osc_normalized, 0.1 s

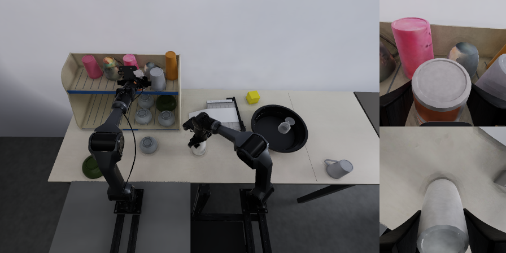R 276 -44 100, 0 1 -100, 67 -74 -1, 59. L 553 278 287, 90 -3 -44, -3 -100 1, 69. Camera -181 33 1017, 52 -2 -86, -1 -100 2

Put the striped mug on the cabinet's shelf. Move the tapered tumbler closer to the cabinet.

[-0.002, -0.002, -0.003, 0.000, 0.000, 0.000, 0.64, 0.002, 0.000, -0.001, 0.000, 0.000, 0.000, 0.44]
